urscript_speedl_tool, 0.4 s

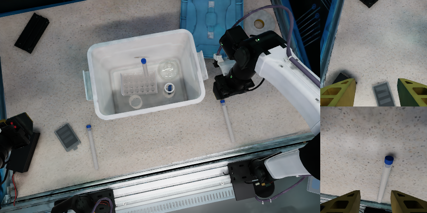R 218 665 144, -5 97 -23, 95 12 30, 29. L -376 530 44, -21 75 63, 94 -1 33, 42. Camera 761, 0 99 15, 100 0 0

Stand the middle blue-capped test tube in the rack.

speedl(in_tool([0.009, 0.006, 0.032, -0.05, -0.17, 0.08]), a=5) # right
rq_move(174) # right
speedl(in_tool([0.000, 0.000, 0.000, 0.00, 0.00, 0.00]), a=5) # left
rq_move(140) # left
